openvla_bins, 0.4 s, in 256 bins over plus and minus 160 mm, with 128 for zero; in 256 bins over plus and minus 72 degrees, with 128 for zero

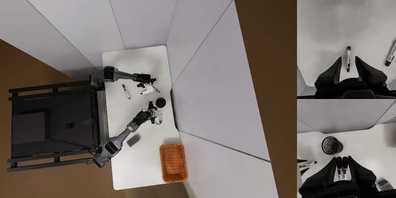R 57 90 1145, 41 -10 91, 12 99 5, 32. L -14 -124 1282, 0 7 100, -94 35 -2, 40. Camera 1320, 0 -14 -99

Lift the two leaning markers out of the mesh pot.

84 183 180 129 92 156 0 128 128 128 128 128 128 102
